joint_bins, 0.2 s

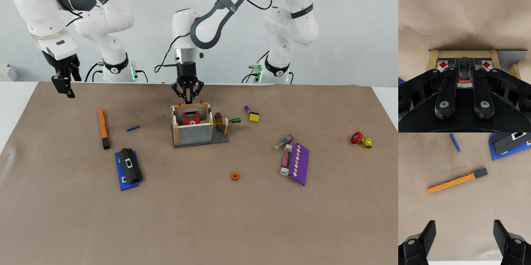R joints 21 -24 -20 -129 -9 108 -82, 442 -413 253, 0 -1 -100, 100 -1 0, 76. L joints -47 4 -19 -131 48 137 74, 339 -41 78, 51 7 -86, -14 99 0, 17. Camera 1073 -34 853, -60 3 -80, 2 100 3

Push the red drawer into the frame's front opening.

129 126 129 127 128 129 127 208 129 128 128 128 128 128 128 10
